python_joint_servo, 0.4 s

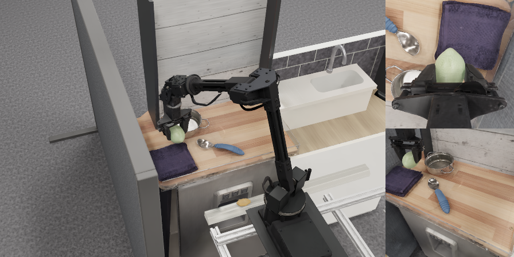R joints 29 19 9 1 65 15, 304 167 70, -3 -2 -100, -21 98 -1, 43. Camera -561 416 978, 67 -23 -71, -33 -95 0
arm.servo_j([0.506, 0.336, 0.153, 0.017, 1.129, 0.262])
arm.gripper.move(0.043)

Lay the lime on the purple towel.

arm.servo_j([0.638, 0.324, 0.316, 0.020, 0.956, 0.524])
arm.gripper.move(0.036)
